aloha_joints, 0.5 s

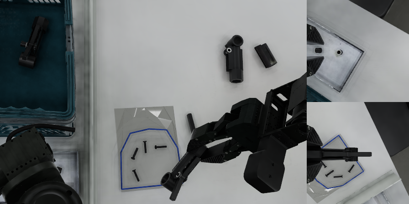R joints -41 -33 52 -80 28 -29 76, 406 -86 112, -12 36 -93, 53 81 24, 30. L joints -23 31 -49 -100 131 -76 81, 371 234 50, 0 0 -100, 86 51 0, 21. Camera 295 193 846, 26 -25 -93, -6 -97 24
[-0.399, 0.546, -0.848, -1.737, 2.292, -1.329, 1.417, 0.20, -0.707, -0.568, 0.903, -1.389, 0.497, -0.504, 1.319, 0.28]

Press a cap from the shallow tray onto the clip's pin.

[-0.366, 0.502, -0.806, -1.659, 2.334, -1.259, 1.327, 0.20, -0.707, -0.568, 0.903, -1.389, 0.497, -0.504, 1.319, 0.00]
